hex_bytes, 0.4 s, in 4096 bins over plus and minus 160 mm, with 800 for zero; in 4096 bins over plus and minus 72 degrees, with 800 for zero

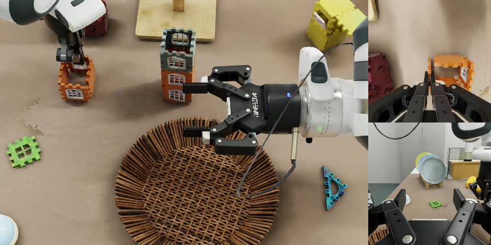R 1 680 420, -100 0 -1, -1 0 100, 72. L -200 818 620, 0 100 0, -8 0 -100, 6. Camera 867, 0 86 51, 100 0 0

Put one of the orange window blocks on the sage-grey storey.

8008008008008008002C28017E87F9800800800FFF
